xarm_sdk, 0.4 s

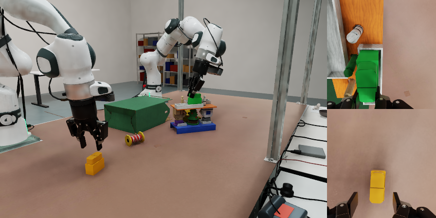R 508 -467 93, -5 15 -99, 96 29 0, 59. L 571 93 190, -21 -27 -94, 79 -62 0, 26. Camera 1120 -907 397, -57 79 -24, 81 58 0
right.set_servo_cartesian([508.3, -467.3, 93.3, -179.8, -8.9, 107.0])
right.set_gripper_position(562)
left.set_servo_cartesian([570.9, 92.8, 190.1, 179.9, 19.8, 51.9])
left.set_gripper_position(249)

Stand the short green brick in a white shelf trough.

right.set_servo_cartesian([508.4, -467.2, 93.4, -179.8, -8.9, 106.9])
right.set_gripper_position(567)
left.set_servo_cartesian([576.3, 91.8, 175.9, 179.8, 19.3, 51.7])
left.set_gripper_position(0)
